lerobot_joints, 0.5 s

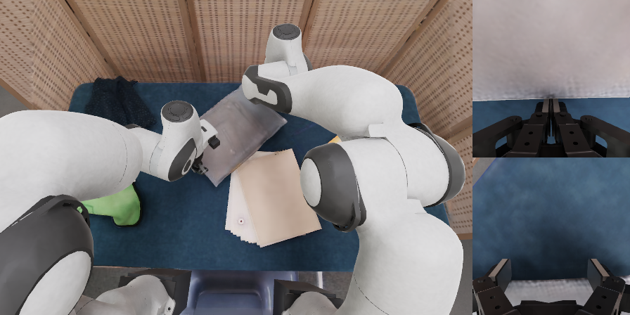R joints 8 44 7 -89 -8 135 14, 694 -91 56, 4 0 -100, -66 -75 -3, 74. L joints -11 11 -2 -148 2 154 -19, 414 152 49, -7 3 -100, -66 -75 2, 2. Camera 154 -17 858, 36 4 -93, 9 -100 -1
{"right_j1.pos": 7.5, "right_j2.pos": 44.4, "right_j3.pos": 7.0, "right_j4.pos": -88.9, "right_j5.pos": -7.5, "right_j6.pos": 135.2, "right_j7.pos": 13.9, "right_grip.pos": 87, "left_j1.pos": -11.1, "left_j2.pos": 10.6, "left_j3.pos": -2.1, "left_j4.pos": -147.8, "left_j5.pos": 2.2, "left_j6.pos": 154.1, "left_j7.pos": -18.9, "left_grip.pos": 2}

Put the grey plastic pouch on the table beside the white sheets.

{"right_j1.pos": 11.6, "right_j2.pos": 48.5, "right_j3.pos": 10.9, "right_j4.pos": -82.4, "right_j5.pos": -10.6, "right_j6.pos": 129.3, "right_j7.pos": 4.5, "right_grip.pos": 88, "left_j1.pos": -13.8, "left_j2.pos": 0.9, "left_j3.pos": -2.0, "left_j4.pos": -159.9, "left_j5.pos": 0.7, "left_j6.pos": 160.8, "left_j7.pos": -36.2, "left_grip.pos": 0}
